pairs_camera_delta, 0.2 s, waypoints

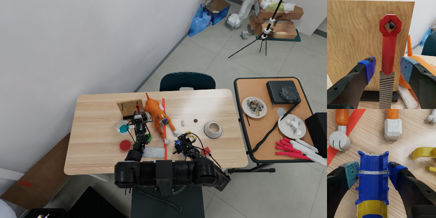R 100 216 1267, -36 -21 91, 86 -46 24, 38. L -164 15 1258, -17 -86 47, 99 -16 6, 32. Camera 1276, -1 -46 -89

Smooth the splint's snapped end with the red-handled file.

R: position x=+0 y=+0 z=+0 grip=-38 | L: position x=+0 y=+0 z=+0 rotation rx=+0.1 ry=+0.0 rz=+0.0 grip=-1
